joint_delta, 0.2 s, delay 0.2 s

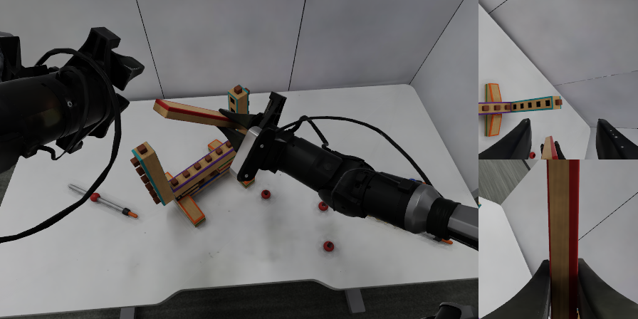R joints 43 85 -51 -11 -25 -37, 324 19 318, 66 75 -7, 56 -43 71, 16. L joints -40 68 -86 26 59 -92, 290 141 438, 81 -28 -52, 31 -54 78, 46. Camera -3 8 704, 54 -2 -84, -5 -100 -1

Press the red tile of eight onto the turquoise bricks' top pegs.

R502628375555464095484 L491498495524506467501
